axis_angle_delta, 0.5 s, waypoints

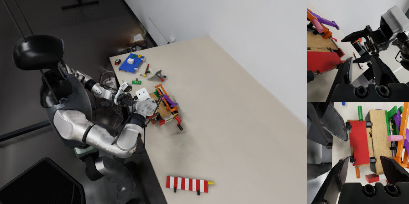R 315 -57 97, 21 50 -84, 97 0 24, 55. L 270 -18 119, 59 -80 13, -58 -30 76, 31. Camera 117 -545 792, 26 58 -77, 92 -40 0

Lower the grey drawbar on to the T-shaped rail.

right position: 1.1 1.6 2.9; rotation: 0.84 -0.14 -0.52 24.4; gripper: 5.7
left position: 6.4 3.8 1.2; rotation: 0.81 0.14 0.57 24.2; gripper: 3.1
